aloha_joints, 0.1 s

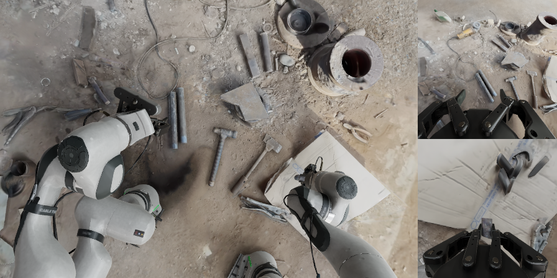R joints -17 9 19 -149 -8 158 84, 438 -274 70, 0 -1 -100, -96 -26 0, 28. L joints 8 -63 5 -164 -3 129 11, 349 363 394, 48 -2 -88, 1 -100 3, 89. Camera 303 144 1172, 8 3 -100, 49 -87 1
[0.144, -1.097, 0.084, -2.865, -0.052, 2.244, 0.194, 1.00, -0.292, 0.161, 0.338, -2.602, -0.132, 2.750, 1.460, 0.31]

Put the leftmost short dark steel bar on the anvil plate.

[0.144, -1.097, 0.084, -2.865, -0.052, 2.244, 0.194, 1.00, -0.294, 0.091, 0.373, -2.595, -0.062, 2.674, 1.427, 0.00]
